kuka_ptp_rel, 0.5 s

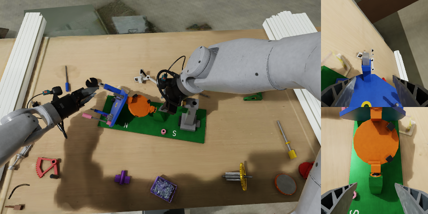R joints -137 79 111 -99 109 5 28, 429 -7 149, 10 47 -88, 97 -23 -1, 50. L joints 19 -12 13 -92 -134 18 -25, 492 236 136, 65 -69 -32, -9 -49 87, 49. Camera 101 15 757, 46 -2 -89, -5 -100 0

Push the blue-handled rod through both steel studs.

R: PTP_REL {A1 0.08, A2 0.04, A3 -0.01, A4 0.03, A5 0.02, A6 0.08, A7 0.01}
R: GRIP(49.9)
L: PTP_REL {A1 -13.05, A2 6.00, A3 -8.05, A4 -5.42, A5 -4.33, A6 16.07, A7 26.89}
L: GRIP(50.0)
